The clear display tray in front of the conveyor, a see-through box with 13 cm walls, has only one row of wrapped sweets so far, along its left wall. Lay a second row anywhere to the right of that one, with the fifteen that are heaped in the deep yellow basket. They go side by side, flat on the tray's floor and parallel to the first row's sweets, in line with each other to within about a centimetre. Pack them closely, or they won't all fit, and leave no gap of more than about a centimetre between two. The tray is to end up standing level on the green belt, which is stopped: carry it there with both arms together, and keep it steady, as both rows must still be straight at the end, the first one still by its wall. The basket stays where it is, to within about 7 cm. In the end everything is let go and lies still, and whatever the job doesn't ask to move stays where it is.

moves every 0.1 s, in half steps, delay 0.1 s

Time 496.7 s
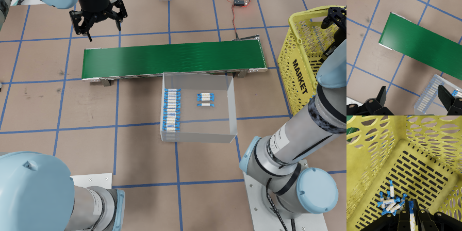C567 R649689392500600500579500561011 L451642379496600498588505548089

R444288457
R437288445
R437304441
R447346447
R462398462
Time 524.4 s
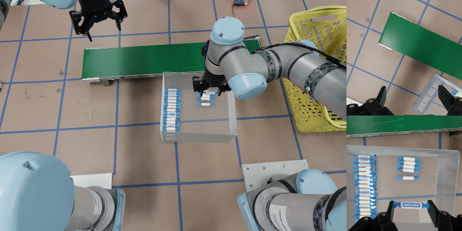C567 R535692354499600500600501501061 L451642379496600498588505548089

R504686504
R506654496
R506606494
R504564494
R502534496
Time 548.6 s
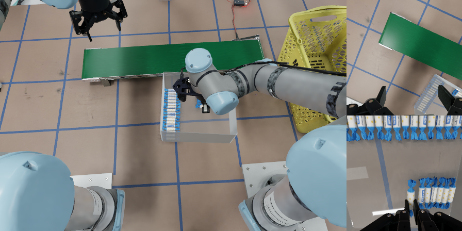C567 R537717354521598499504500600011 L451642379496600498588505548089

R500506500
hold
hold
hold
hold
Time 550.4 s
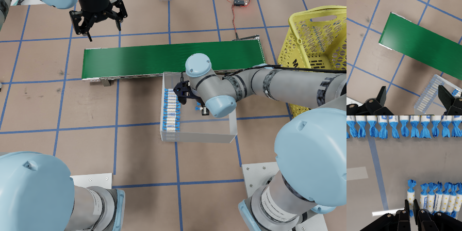C567 R537723355521598499504500600011 L451642379496600498588505548089

R510500495
R508498496
R504498498
R502498500500500500514
R500498500500500500510
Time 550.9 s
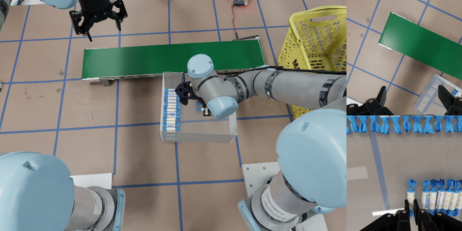C567 R539723354521598499504500600011 L451642379496600498588505548089

R500498500500500500510
R500498500500500500510
R500486500500500500506
R500476500
R500466500
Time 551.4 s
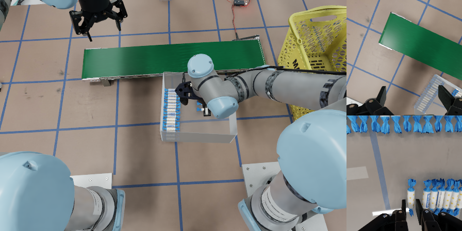C567 R539723354521598499504500600021 L451642379496600498588505548089

R500472502
R500480502
R500488502
R500494502
R498496502
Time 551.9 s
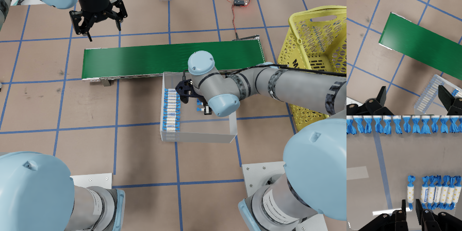C567 R539719354521598499504500600021 L451642379496600498588505548089

hold
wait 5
R500488500
R498452504
R496402504
R496352502
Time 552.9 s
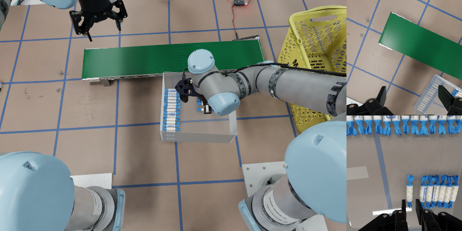C567 R538717354521598499504500600021 L451642379496600498588505548089

R498318494
R503310484
R505338480
R505386482
R505430488
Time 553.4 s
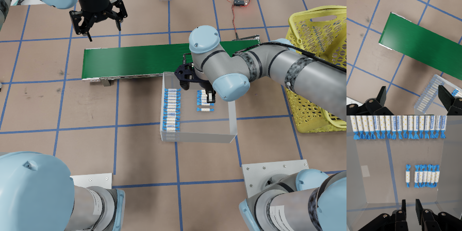C567 R538695354521598499504500600021 L451642379496600498588505548089

R502462492
R500482496
R500492498
R500496500
hold
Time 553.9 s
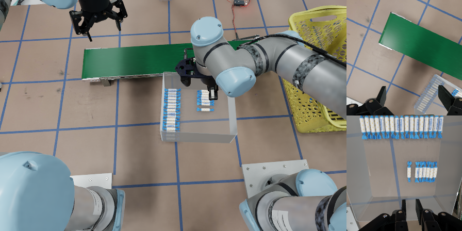C567 R539687352521598499504500600021 L451642379496600498588505548089

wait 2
R508498506500504502500
R527490523500512502500
R557478551500524504500
R596462579502540508500
R639448606501556510500
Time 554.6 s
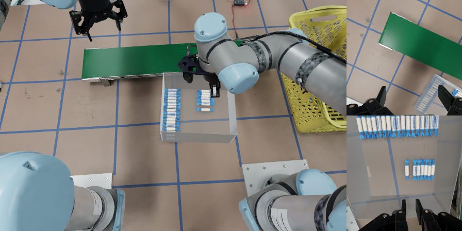C567 R541685355520598498508500600021 L451642379496600498588505548089

R682434622503572512500
R724420626505584514500
R685436596505568510500
R712428587507572510500
R734422573507578510500
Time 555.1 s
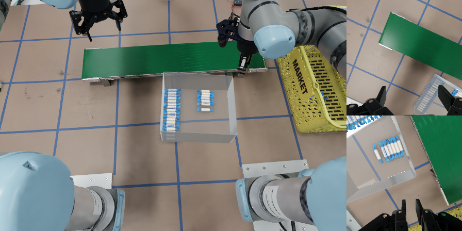C567 R567676372513599494542500591021 L451642379496600498588505548089

R691438554506562508500
R720430542507570510500
R735424525509572511500
R690440514508558508500
R704434501510562509500
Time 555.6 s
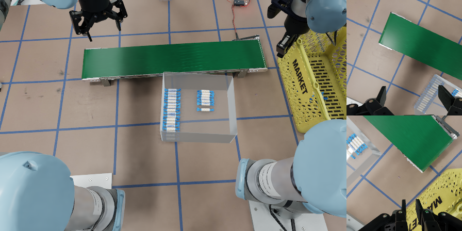C567 R599665381505600495571500570021 L451642379496600498588505548089

R703434487510562507500
R702434477510562507500
R682440470508556504500
R642452472506544504500
R593468479504530502500
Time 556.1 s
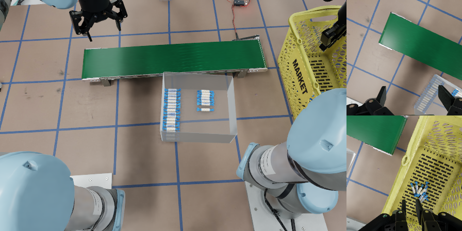C567 R629655379500600499590500544021 L451642379496600498588505548089

R555482487502518502500
R528492492502508500500
R514496497
R506498498
hold
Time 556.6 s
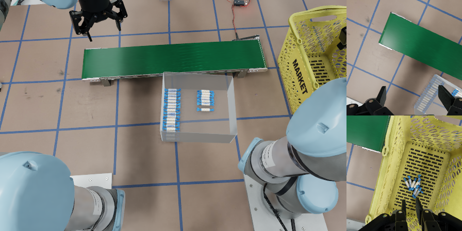C567 R637652377500600500593500536021 L451642379496600498588505548089

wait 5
R506516504
R521554519
R540608538
R559670553
R569726560
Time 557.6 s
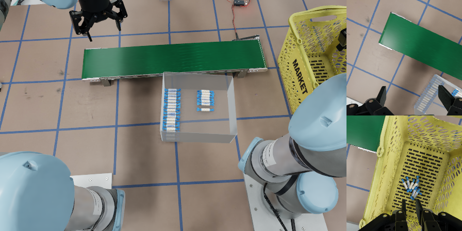C567 R640658379500600500593500536021 L451642379496600498588505548089

R556690547
R552714537
R545724524
R537734512
R528720501
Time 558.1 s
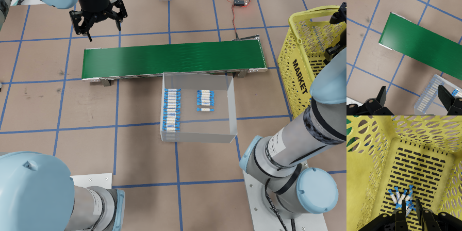C567 R649689386500600500593500536021 L451642379496600498588505548089

R518676495
R510618493
R504570494
R502536496
R500518498
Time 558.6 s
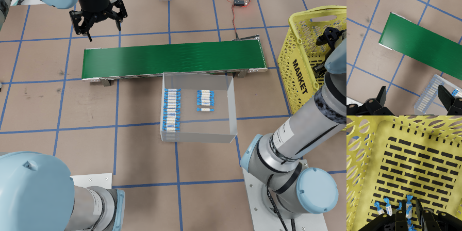C567 R652713386500600500593500536021 L451642379496600498588505548089

R500508500
hold
R500496500
R500494500
R500492500
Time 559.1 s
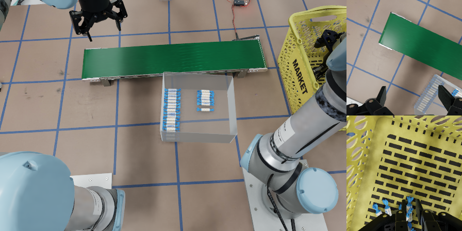C567 R652715386500600500593500536021 L451642379496600498588505548089

R500494500
R502492502
R502494502
hold
hold
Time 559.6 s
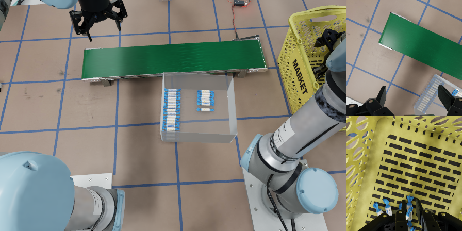C567 R652714386500600500593500536021 L451642379496600498588505548089

hold
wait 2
R500512500500502500505
R500522500500504500505
R500532500500504500505
R498538498498502500505
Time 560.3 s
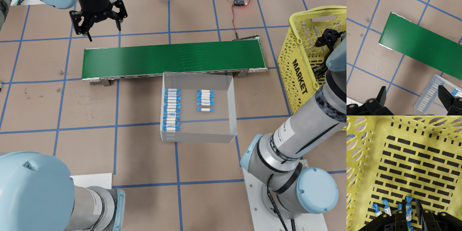C567 R652715386500600501594500535023 L451642379496600498588505548089

R498540498
R498538498
R498536498
R498532498
R496526498
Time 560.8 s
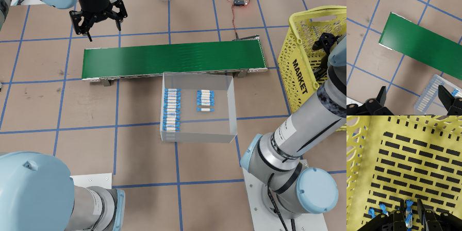C567 R652720386500600500594500534026 L451642379496600498588505548089

R496524498
R496522498
R496518498
R498514498
R498510498
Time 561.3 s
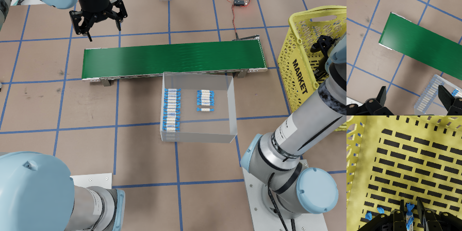C567 R652723386500600500594500534026 L451642379496600498588505548089

R498506498500500502474
R498504498500500502474
R498504498500500502474
R498502498
R498490498500500500485
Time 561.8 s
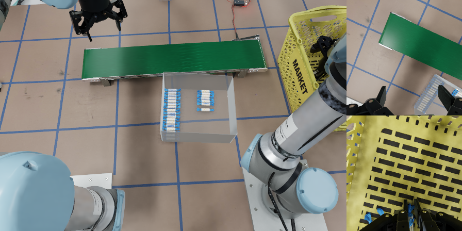C567 R652724386500600500594500534012 L451642379496600498588505548089

R498478498500500500491
R498466498500500500491
R500464500500500500491
R502470502
R502480504
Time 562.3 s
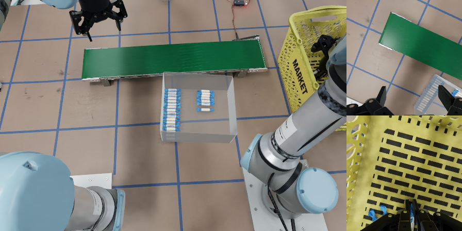C567 R652721386499600500594501534009 L451642379496600498588505548089

R502486504
R502490504
R502494504
R502496502
hold
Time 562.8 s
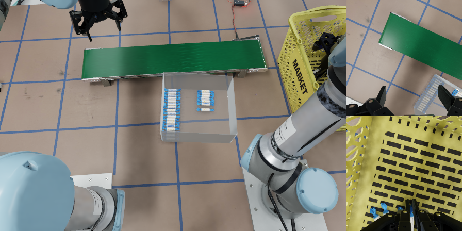C567 R652719386499600500594501534009 L451642379496600498588505548089

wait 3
R500492502
R500464506
R497420510
R491368512
R483316509
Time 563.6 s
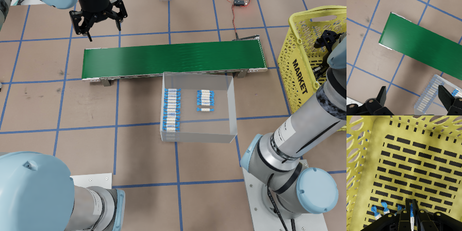C567 R652715387499600500594501534009 L451642379496600498588505548089

R472274501
R459244486
R463296484
R452290469
R442292457
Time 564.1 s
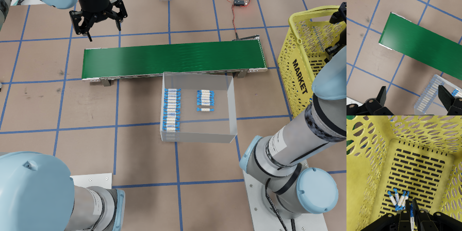C567 R648684387499600500594501534009 L451642379496600498588505548089

R435292444
R435308440
R447350447
R462400462
R477442477
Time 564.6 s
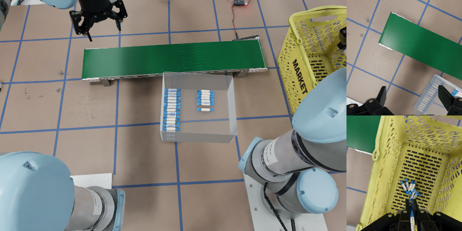C567 R640655380499600500594501534009 L451642379496600498588505548089

R487470487
R494486494
R496494496
hold
hold
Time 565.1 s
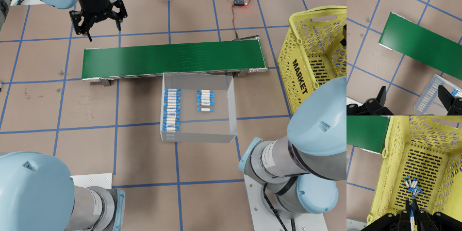C567 R637649378499600500594501534009 L451642379496600498588505548089

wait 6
R490506503500496500491
R457516512500488500491
R409532521500472500491
R350552528500454500491
R290570527500436500491
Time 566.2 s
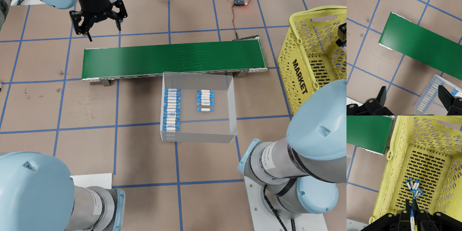C567 R633651379499600500592501539009 L451642379496600498588505548089

R237586514500420500491
R283570504500436500491
R257580483500426500491
R236588456500420500491
R288570457500434500491
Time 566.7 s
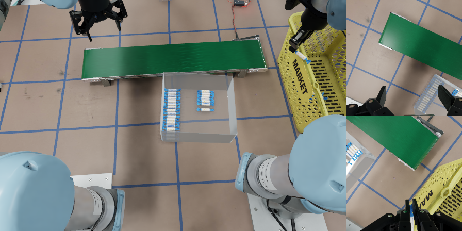C567 R603661382499600500576501565009 L451642379496600498588505548089

R265578429500426500491
R257584403500420500491
R308566416500436500491
R302572391500430500491
R312570378502430500491
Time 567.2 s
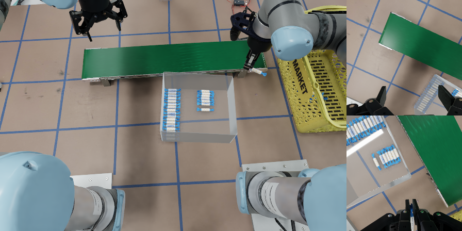C567 R564675371499600499542501591009 L451642379496600498588505548089

R323570366502430500491
R345564370502438500491
R383550394500452500491
R426532426500468500491
R458518456500480500491
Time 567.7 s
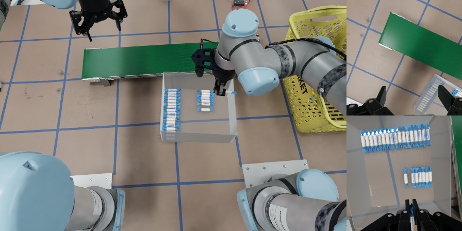C567 R539685353500600500510501599009 L451642379496600498588505548089

R479508477500490500491
R491502489
R496500494
hold
hold
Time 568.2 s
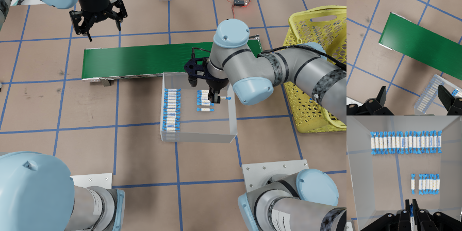C567 R535686349500600499504501600009 L451642379496600498588505548089

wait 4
R500516504
R498554508
R495606512
R496654508
R498682500
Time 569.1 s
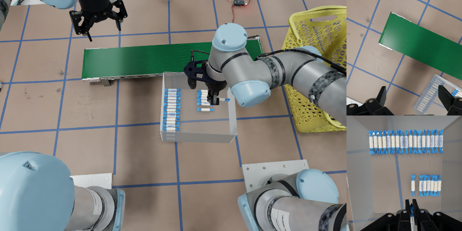C567 R535692350500600499504501600009 L451642379496600498588505548089

R503680490
R505650484
R505602486
R503562490
R502532494
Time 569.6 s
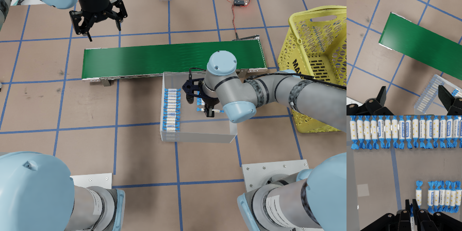C567 R535715349500600499504501600009 L451642379496600498588505548089

R500516498
R500508498
R500504500
hold
hold
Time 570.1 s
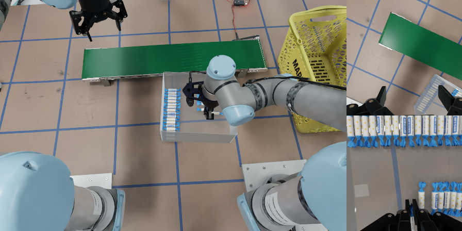C567 R535718348500600499504501600009 L451642379496600498588505548089

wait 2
R500512500
R500524500
R500534500
R500534498
R500530498
R501520510
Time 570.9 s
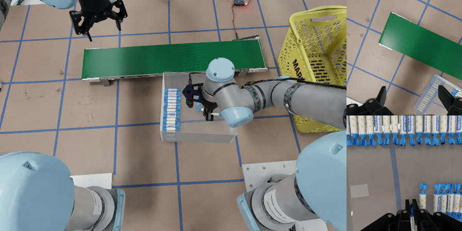C567 R535722348500600499504501600009 L451642379496600498588505548089

R501512524
R502506534
R502502534
R491500524
R481500513
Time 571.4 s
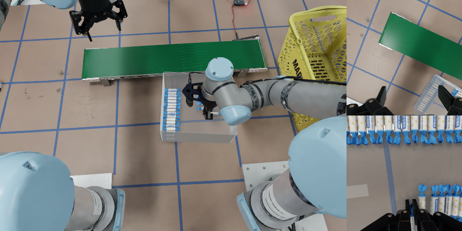C567 R535724351500600499504501600009 L451642379496600498588505548089

R474498507
R470498500
R468498498
R470498498
R472500499
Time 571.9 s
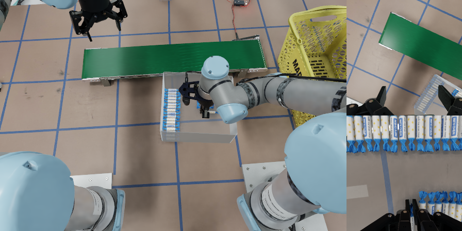C567 R532724352500600499504501600009 L451642379496600498588505548089

R474500499
R478500499
R480498499
R484498499
R490498499
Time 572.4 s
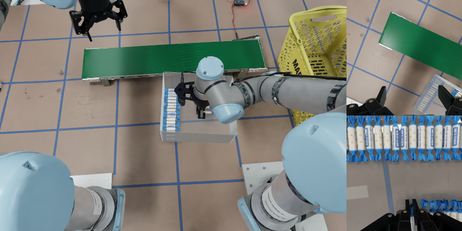C567 R528724352500600499504501600009 L451642379496600498588505548089

R494498500
R496498500500500500514
R498500502500500500512
R498500502500500500512
R500500502500500500512
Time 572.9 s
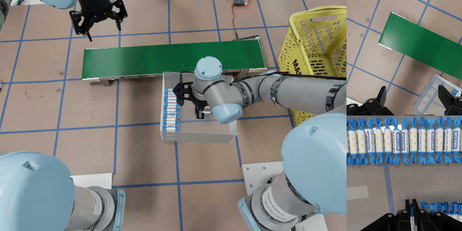C567 R527724351500600499504501600011 L451642379496600498588505548089

R500488500500500500507
R500474500
R500466500
R500470500
R500478500
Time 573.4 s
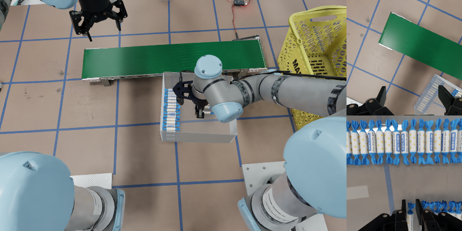C567 R527722351500600499504501600021 L451642379496600498588505548089

R500486500
R500492500
R500496500
hold
hold
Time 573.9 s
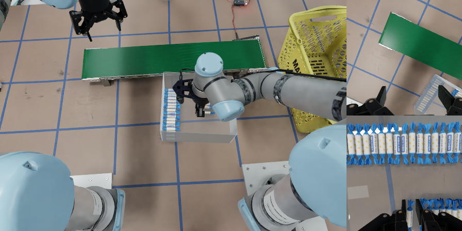C567 R527719351500600499504501600021 L451642379496600498588505548089

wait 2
R498488502
R496452506
R494402506
R496350504
R498314494
R503308484
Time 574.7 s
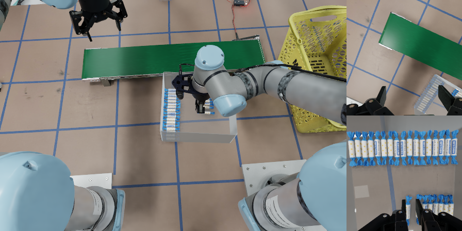C567 R527710352500600499504501600021 L451642379496600498588505548089

R505336480
R505384482
R505428486
R502462492
R502482496
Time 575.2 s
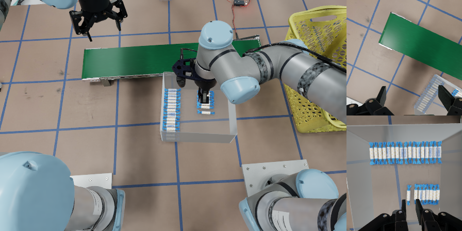C567 R527688350499600499504501600021 L451642379496600498588505548089

R500490498
R500496500
hold
hold
hold
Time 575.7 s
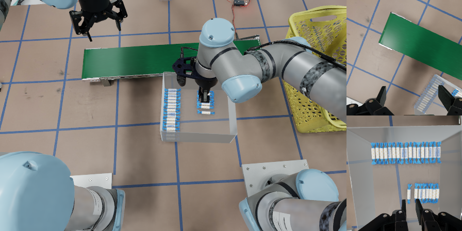C567 R527686350500600499504501600021 L451642379496600498588505548089

hold
R506498504500504500500
R521494519500516500500
R546484541500534500500
R581474566500558498500
R615462588500582498500
R653452602500606498500
R686442610500626500500
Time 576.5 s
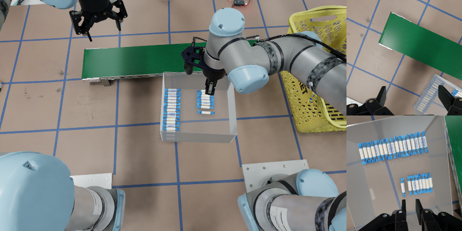C567 R535683357500600499526501597021 L451642379496600498588505548089

R718434610500642500500
R676448583500612500500
R694444574500620500500
R713438561500628500500
R744430551500644500500
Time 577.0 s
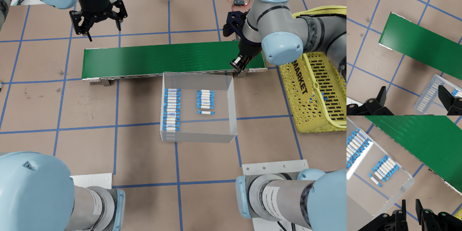C567 R563675372500600499578501562021 L451642379496600498588505548089

R698444535500618500500
R709440519500624500500
R714440503500626500500
R727436490500634500500
R728434476500636500500
